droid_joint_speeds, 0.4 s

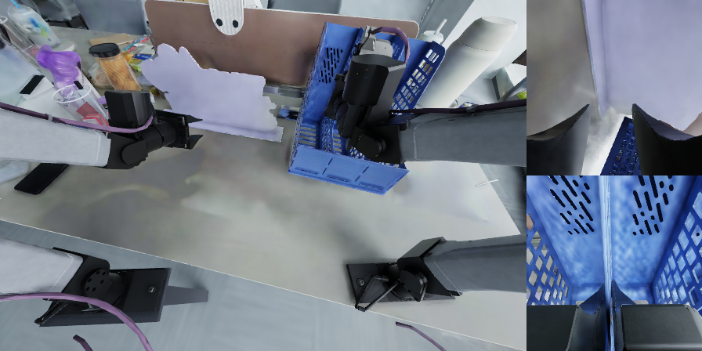R joints 27 82 41 30 40 11, 409 -219 185, 96 -23 -15, -24 -97 -7, 3. L joints -13 91 36 26 1 -90, 407 178 94, 85 -21 -48, 47 -11 88, 44. Camera -21 -3 459, 56 -3 -82, -3 -100 2

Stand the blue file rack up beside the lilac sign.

[0.00, 0.34, -0.22, 0.88, 0.02, -0.23, 1.00, 0.00, 0.00, 0.00, 0.00, 0.00, 0.00, 0.48]
